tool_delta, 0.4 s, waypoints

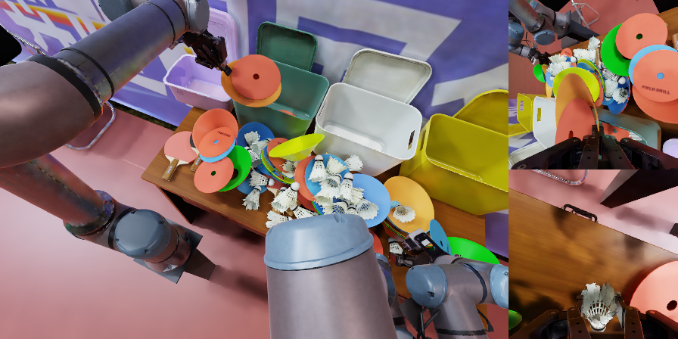R 466 776 105, -6 95 31, -99 -8 6, 46. L -76 487 592, 63 72 -27, -66 69 28, 2. Camera 804, 1 88 47, 100 -1 0

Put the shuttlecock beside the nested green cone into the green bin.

R500500500500500500460 L393454588479504506498
